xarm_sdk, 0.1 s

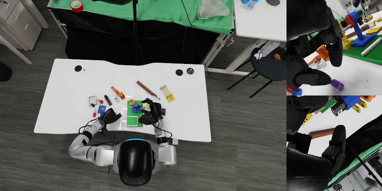R 297 -34 110, 36 71 -60, 87 -3 49, 41, tips 3 61 135, 0 110 130, -42 45 65. L 243 156 46, 40 0 -92, -35 92 -16, 20, tips 15 -71 125, 13 -97 130, -36 -43 61. Camera -3 -33 1091, 36 0 -93, -2 -100 0
right.set_servo_cartesian([297.2, -34.0, 109.5, 140.8, -39.3, 115.5])
right.set_gripper_position(345)
right.move_thumb(2.5, 60.6, 134.6)
right.move_index(0.3, 110.1, 129.7)
right.move_middle(-42.4, 45.3, 64.6)
left.set_servo_cartesian([242.6, 156.4, 46.4, -170.3, 21.6, -155.6])
left.set_gripper_position(172)
left.move_thumb(14.9, -71.1, 125.2)
left.move_index(13.4, -97.3, 130.2)
left.move_middle(-36.3, -42.7, 60.5)

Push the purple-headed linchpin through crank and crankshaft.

right.set_servo_cartesian([297.4, -34.0, 109.3, 140.9, -39.2, 115.4])
right.set_gripper_position(402)
right.move_thumb(2.7, 61.3, 134.5)
right.move_index(0.5, 109.3, 129.6)
left.set_servo_cartesian([230.8, 156.4, 34.4, -177.9, 32.6, -167.1])
left.set_gripper_position(231)
left.move_thumb(15.0, -71.3, 125.2)
